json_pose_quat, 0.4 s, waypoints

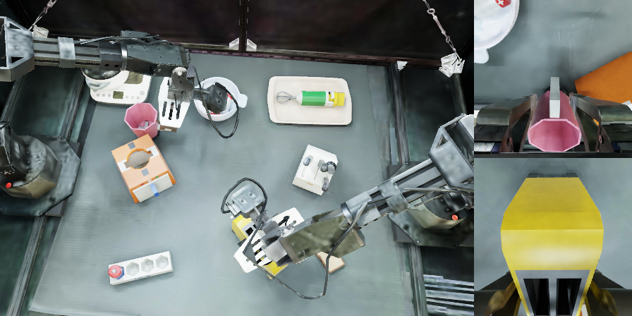R -123 -70 63, 25 23 -94, -66 75 0, 48. L 143 156 98, 1 18 -98, -100 0 -1, 36. Camera -305 -25 877, 41 1 -91, 7 -100 2
{"right": {"position": [-0.123, -0.070, 0.063], "rotation": [0.161, -0.347, 0.922, 0.063], "gripper": 0.048}, "left": {"position": [0.143, 0.156, 0.098], "rotation": [0.070, -0.705, 0.703, 0.061], "gripper": 0.036}}

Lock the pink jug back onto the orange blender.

{"right": {"rotation": [0.162, -0.347, 0.922, 0.063], "gripper": 0.004}, "left": {"position": [0.141, 0.162, 0.084], "rotation": [0.077, -0.708, 0.699, 0.072]}}
